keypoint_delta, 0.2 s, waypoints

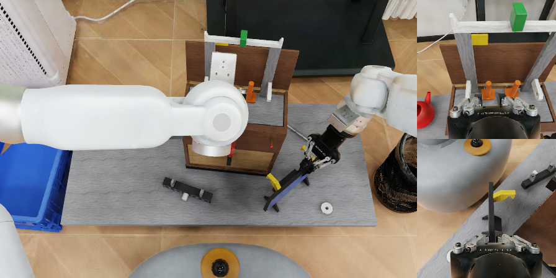R 243 926 338, -39 86 -32, -63 1 77, 10. L 35 704 451, 8 76 64, 99 0 -12, 27. Camera 1233, 0 90 43, 100 0 0

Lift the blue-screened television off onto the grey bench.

R500500501513500485490500512 L499515512505500499496500500
